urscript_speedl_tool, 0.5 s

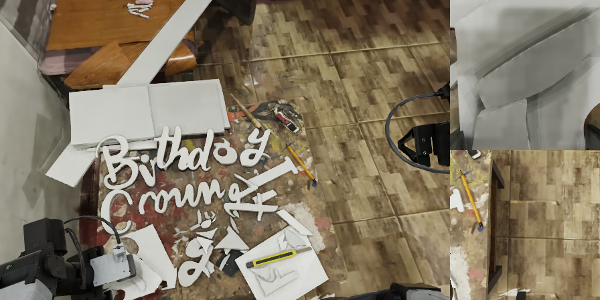R 368 488 253, -10 88 47, 98 1 17, 98. L -256 734 38, 25 97 6, 36 -3 -93, 66. Camera 800, 0 90 43, 100 0 0

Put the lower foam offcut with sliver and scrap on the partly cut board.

speedl(in_tool([0.000, 0.000, 0.000, 0.00, 0.00, 0.00]), a=5) # right
rq_move(0) # right
speedl(in_tool([-0.034, 0.009, 0.038, -0.01, -0.01, -0.04]), a=5) # left
rq_move(95) # left
